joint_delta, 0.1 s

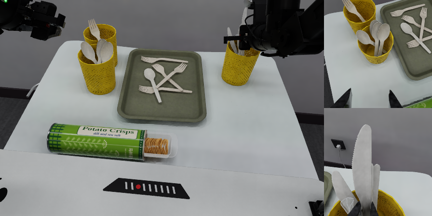R joints 10 104 45 30 1 -1, 464 -227 129, 84 14 -52, 16 -99 0, 10. L joints -19 51 44 -37 -1 0, 263 209 246, 64 -23 -73, -34 -94 0, 35. Camera -166 -13 507, 68 0 -73, 4 -100 3

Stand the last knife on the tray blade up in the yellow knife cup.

R499521506505495498490 L500500500500500500501
